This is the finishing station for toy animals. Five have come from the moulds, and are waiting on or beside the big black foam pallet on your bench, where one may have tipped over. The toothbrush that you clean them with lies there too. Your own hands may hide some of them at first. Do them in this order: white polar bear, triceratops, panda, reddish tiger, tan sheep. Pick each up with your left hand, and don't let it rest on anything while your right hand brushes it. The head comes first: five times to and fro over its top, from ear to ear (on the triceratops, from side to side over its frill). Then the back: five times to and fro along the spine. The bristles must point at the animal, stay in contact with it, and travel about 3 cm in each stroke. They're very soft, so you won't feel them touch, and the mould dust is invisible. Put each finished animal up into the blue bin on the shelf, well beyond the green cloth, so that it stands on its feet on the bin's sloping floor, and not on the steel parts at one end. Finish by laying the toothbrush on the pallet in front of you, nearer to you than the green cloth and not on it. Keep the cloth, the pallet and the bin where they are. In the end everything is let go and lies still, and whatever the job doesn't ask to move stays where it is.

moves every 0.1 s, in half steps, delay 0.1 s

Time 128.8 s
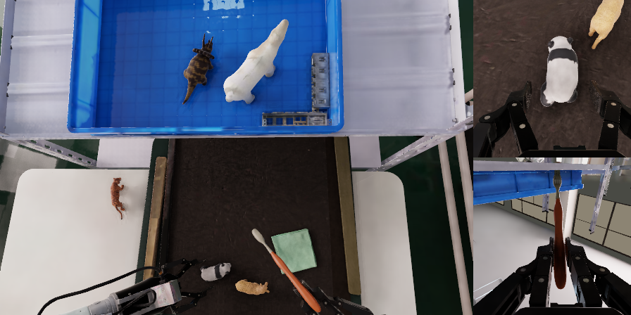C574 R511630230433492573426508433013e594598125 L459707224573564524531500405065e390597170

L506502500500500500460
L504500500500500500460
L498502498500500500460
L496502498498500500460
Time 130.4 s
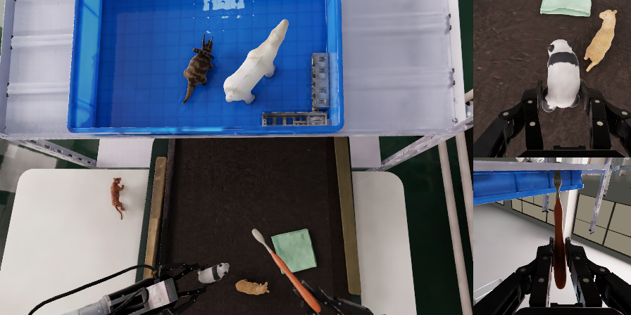C574 R511630230433492573426508433013e594598125 L461695225573563524535496406041e382589167

L502432544491482488490
L506440542493484488490
L506442542491484488490
L507440546489482487490
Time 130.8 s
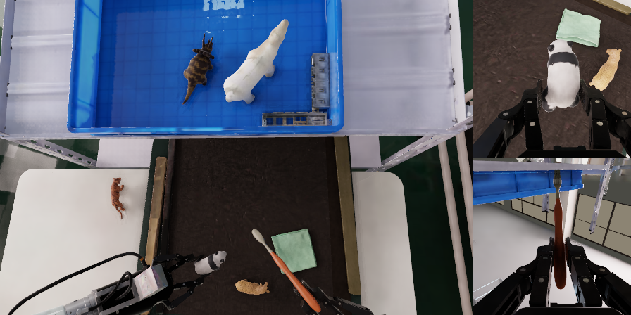C574 R511630230433492573426508433013e594598125 L461683232575560529544487411041e378583167

L508444544493486488490
R485490517498496502490 L506446542491484488490
R470478534496492504490 L509440546489482487490
R472476532498492504490 L506446542493486488490
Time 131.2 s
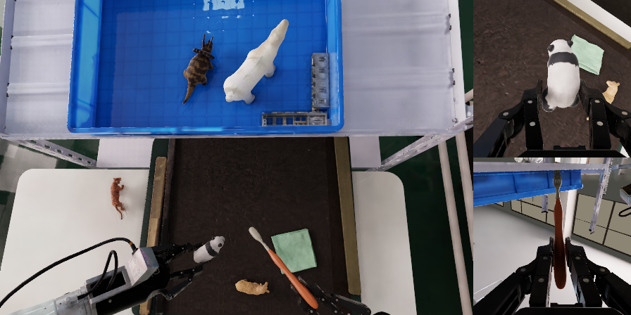C574 R509629232432492572427506432013e594598127 L463672241576556534555473421041e376579169

R468478534496490502490 L506450538493486490490
R458476540494488504490 L506450536491484488490
R460468544496490504490 L506448538493486488490
R470482530496494502490 L504462528496490492490
